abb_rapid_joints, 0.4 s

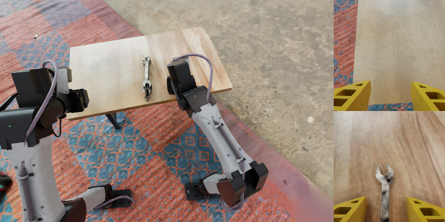R joints 21 82 86 -45 17 14, 392 -125 301, 78 -1 -62, -1 -100 0, 39. L joints 3 76 109 -78 0 0, 299 233 384, 70 3 -71, 4 -100 0, 40. Camera -39 -49 876, 46 -2 -89, -9 -100 -2
T_ROB_R: MoveAbsJ [20.5,81.8,85.6,-44.6,17.2,13.6], vmax, fine, tool0;
T_ROB_R: g_MoveTo 39.0;
T_ROB_L: MoveAbsJ [2.8,75.9,108.9,-78.3,0.3,0.3], vmax, fine, tool0;
T_ROB_L: g_MoveTo 40.0;

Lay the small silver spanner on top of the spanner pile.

T_ROB_R: MoveAbsJ [20.5,81.8,85.6,-44.6,17.1,13.6], vmax, fine, tool0;
T_ROB_R: g_MoveTo 0.0;
